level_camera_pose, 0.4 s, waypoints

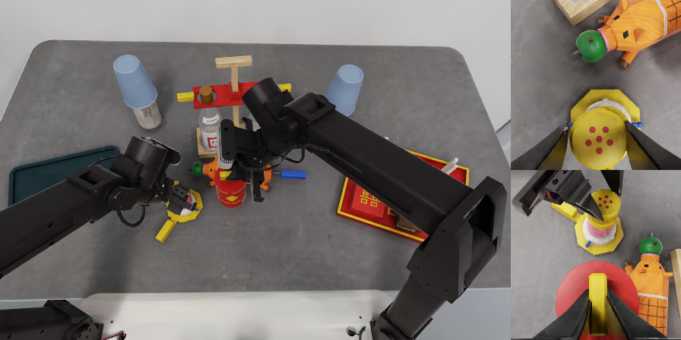R -32 583 291, -56 83 -5, -10 0 100, 12. L -159 657 290, 22 89 40, 88 0 -47, 43. Camera 747, 3 89 46, 100 -3 0
R492646323444583495490500600012 L460664323522589540588500453043

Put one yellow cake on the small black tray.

R492646323444583495490500599000 L423670331522589541588500452000
